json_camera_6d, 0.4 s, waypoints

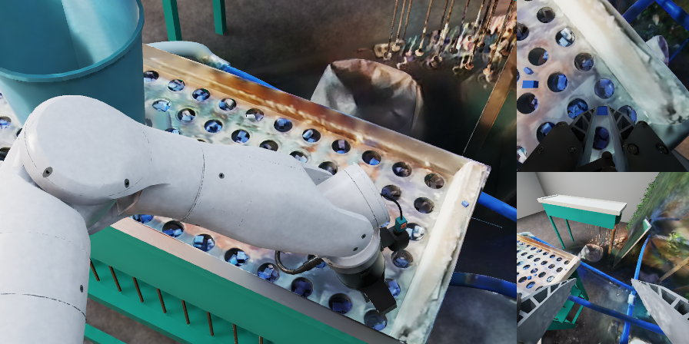R 483 54 739, 8 -28 96, 100 3 -8, 82. L 158 175 938, 28 50 82, 43 70 -57, 15. Camera 865, -2 -61 -79
{"right": {"position": [0.483, 0.054, 0.739], "rotation": [0.009, -0.960, -0.281, 0.996, 0.033, -0.078], "gripper": 0.082}, "left": {"position": [0.158, 0.175, 0.938], "rotation": [0.861, -0.508, 0.020, 0.428, 0.702, -0.569], "gripper": 0.015}}

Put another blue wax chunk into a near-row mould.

{"right": {"position": [0.483, 0.054, 0.739], "rotation": [0.009, -0.960, -0.281, 0.996, 0.033, -0.078], "gripper": 0.082}, "left": {"position": [0.153, 0.155, 0.910], "rotation": [0.861, -0.508, 0.020, 0.427, 0.702, -0.570], "gripper": 0.008}}
